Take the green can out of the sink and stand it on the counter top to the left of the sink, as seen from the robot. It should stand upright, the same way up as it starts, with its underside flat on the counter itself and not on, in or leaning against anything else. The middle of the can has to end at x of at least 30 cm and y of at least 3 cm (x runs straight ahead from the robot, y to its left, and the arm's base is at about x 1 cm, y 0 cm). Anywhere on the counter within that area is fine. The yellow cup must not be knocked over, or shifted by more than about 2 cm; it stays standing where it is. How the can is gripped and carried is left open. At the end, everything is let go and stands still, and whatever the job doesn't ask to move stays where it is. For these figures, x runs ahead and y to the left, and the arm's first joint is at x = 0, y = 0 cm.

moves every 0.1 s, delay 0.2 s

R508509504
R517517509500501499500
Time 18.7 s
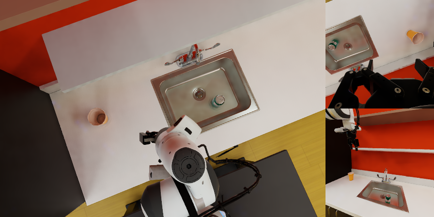C582 R495715257482596521402483494087e559655133

R533534517500502498500
R547546525500503497500
R557557531500503497500
R561562533500503496500
R561564534501502496500
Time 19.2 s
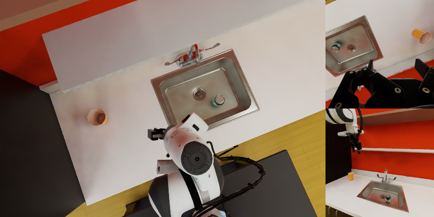C582 R504725260484597520401484497087e559654135

R560564533501502495500
R559564533501502495500
R559564533500502495500
R558564534500502496500
R558565534500502496500
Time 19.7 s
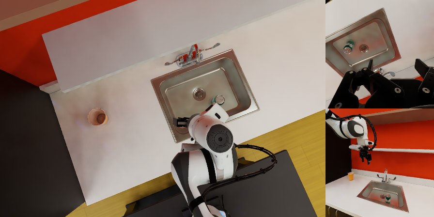C582 R526748271489597521401488503087e557652145

R557567535500502495500
R557569535500502495500
R555570535499502495500
R555571537499502495500
R552571539499503496500
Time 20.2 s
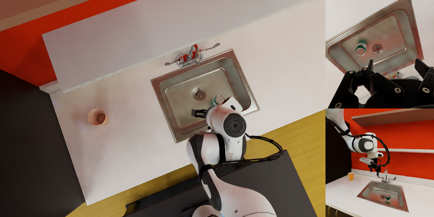C582 R546772281493598521401491508087e555652165

R551573541500503496500
R548577541500503496500
R546580541500503496500
R537576538500502496500
R528572535500502497500
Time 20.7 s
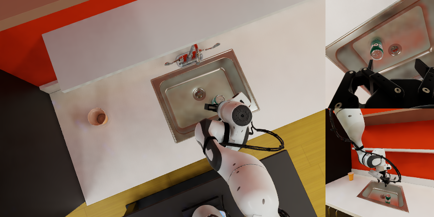C582 R565798291499598519401496513087e553659191

R517556529
R510541524
R505522519
R503509515
R502501512
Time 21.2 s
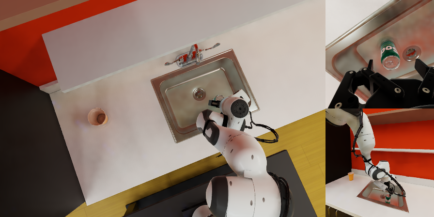C582 R573821298503598518401500516087e554673212

R502498510
R502499508
R502500506
R502501504
R501502502
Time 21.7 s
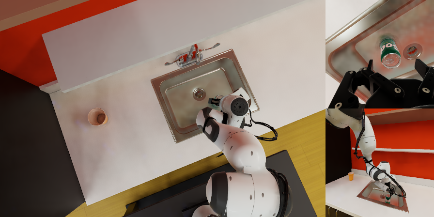C582 R574822300502598519401500515087e554675214

R500502501
hold
hold
hold
hold
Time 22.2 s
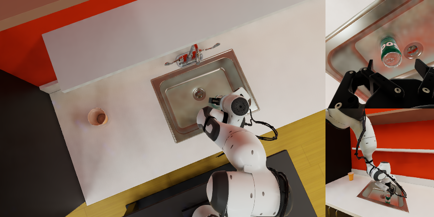C582 R574822301502598519401499515087e555676215

hold
R500508502
R500517505
R501531509
R502542511
R503544512
R503542511
R502531510
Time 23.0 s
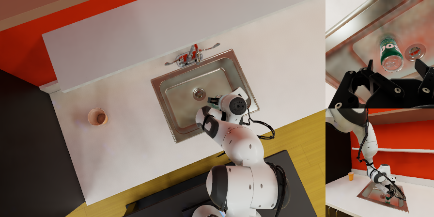C582 R574829303502598519401499515087e556680219

R501521509
R501511507
R500504505
R500501504
R500499502
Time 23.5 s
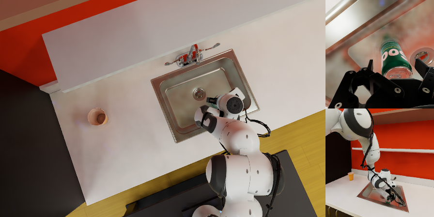C582 R574840305503598519401500515087e557689225

R500499501500500500460
R500500501500500500460
R500500500500500500460
R500500500500500500460
R500500500500500500460
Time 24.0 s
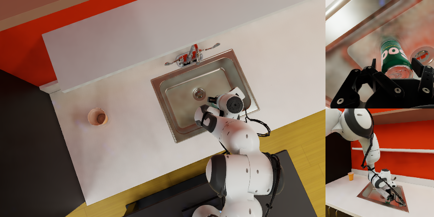C582 R574840306503598519401500515071e557689226

R500500500500500499460
R500500500500500499460
R500500500500500499460
R500500500500500499460
hold
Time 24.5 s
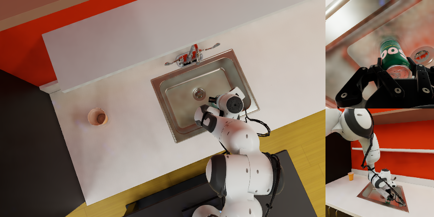C582 R574840306502598519401499515056e557689226

hold
hold
hold
hold
hold
hold
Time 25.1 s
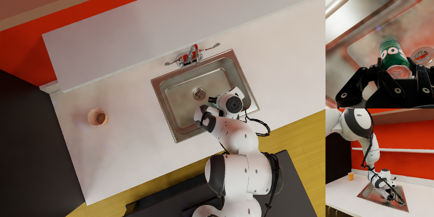C582 R574840306503598519401500515056e556689226

hold
R501490500500499501490
R501479500500498501490
R500458499500494501490
R498437498500491501490
R489419492499487501490
R480409483498485501490
R462415471497484500490
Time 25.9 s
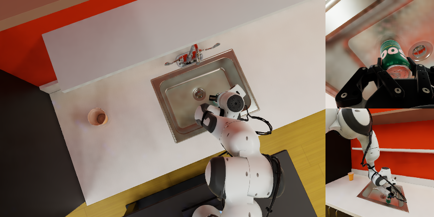C582 R574835308503598521401500513056e556687224

R447426461497484500490
R433445454497484500490
R426460450497484500490
R425472449497485500490
R425478450497486499490
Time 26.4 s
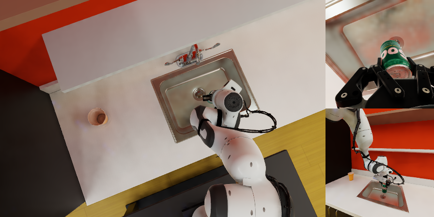C582 R558808304498598522400500494056e551668207

R426482452498486499490
R426484455499486499490
R427486456499487500490
R428487458500487500490
R428489460501487500490
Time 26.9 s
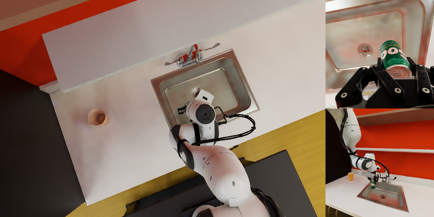C582 R531805292495598519403500477056e544662197

R429491461501487499490
R430496463501487499490
R432500464501487499490
R444507470501488500490
R456515477501490500490
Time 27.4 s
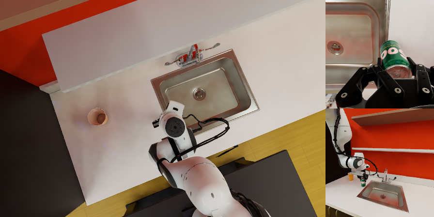C582 R499805277492598517408499460056e537661193

R475518486501493500490
R489519493501495499490
R496511499500497499490
R499504502
R499498504
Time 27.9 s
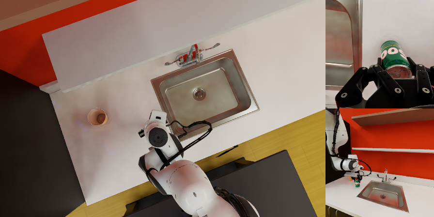C582 R484811269490598516413499451056e531663194

R499495504
R500495503
R500495502
R501496501
R501496500
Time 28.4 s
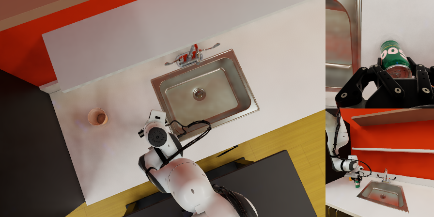C582 R484812270490598516414500450056e530664195

R501497499
R500497498
R500497498
R500497498
R501498498
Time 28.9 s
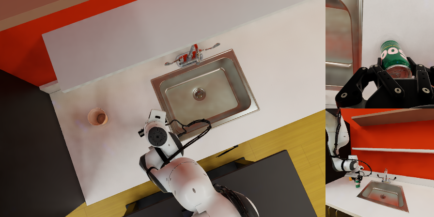C582 R484812270490598517414500449056e530664196

R502498498
R502499498
R501499498
R501500498
hold
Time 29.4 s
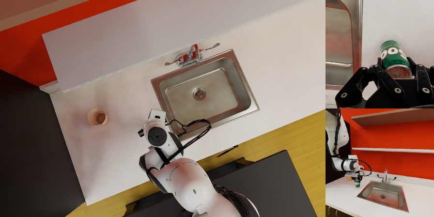C582 R484811270490598516414500449056e531664195

hold
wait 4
R500503500
R500505500
R499507501
R499509501
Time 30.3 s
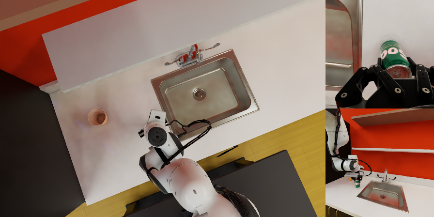C582 R484811270491598516414500449056e531664195

R499512502
R498513503
R498515504
R497516505
R497516506
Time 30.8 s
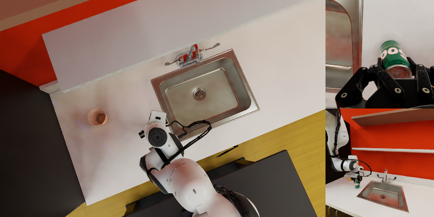C582 R485812269491598515414500449056e531664195

R497517506
R500500500500500500490
hold
hold
hold
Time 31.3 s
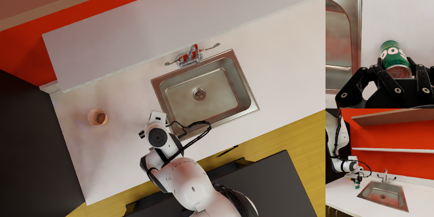C582 R485814268491598515414500449056e530665196

R500500500500500500532
R500500500500500500532
R500499500500500500532
R500500499500500500524
R501502499500500500515
R501502498499500500507
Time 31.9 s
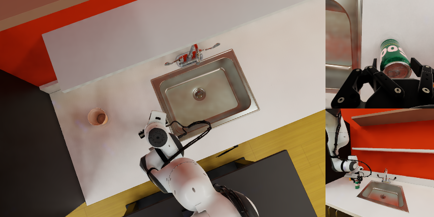C582 R485813269490598516414500449077e530664196

R502490497
R502478496
R504456494
R506439491
R507441490
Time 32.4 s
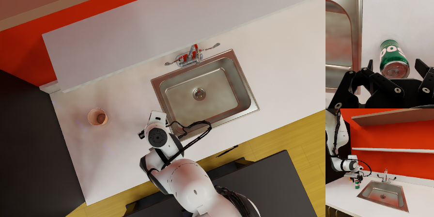C582 R485810268491598515414500450088e532663193

R507450489
R506471491
R504488493
R502498496
R500502499
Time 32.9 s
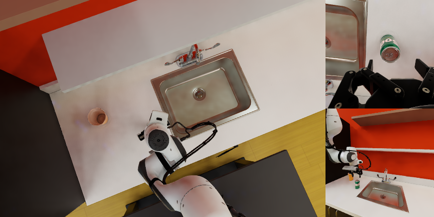C582 R487793266491598516413500451088e539655180

R499502501
R499501502
R499501502
R499501502
R498501502
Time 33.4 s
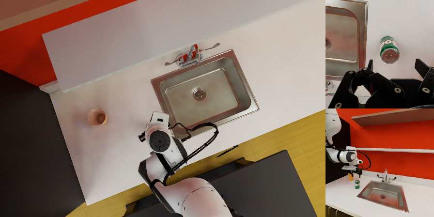C582 R487792265491598515413500450088e540655179

R498501501
R498501502
R499501502
R499501502
R499501502
R499501502
R499501502
R499501502
R499501502
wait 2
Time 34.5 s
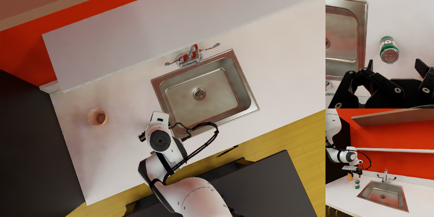C582 R487793265491598515414499449088e540655179

hold
hold
hold
hold
hold
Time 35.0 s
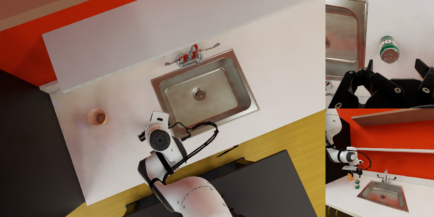C582 R487793265491598515414499449088e540655179

hold
hold
hold
hold
hold
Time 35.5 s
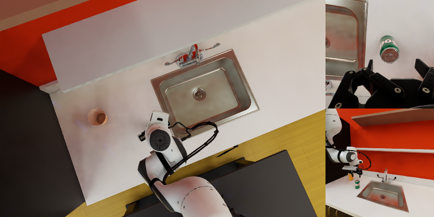C582 R487793265490598515414499449088e540655179

hold
hold
hold
hold
hold
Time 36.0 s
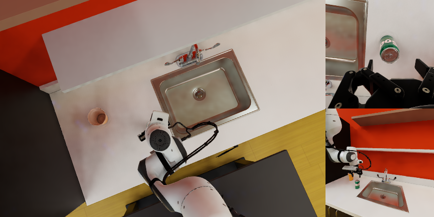C582 R487793265490598515414499449088e540655179

done
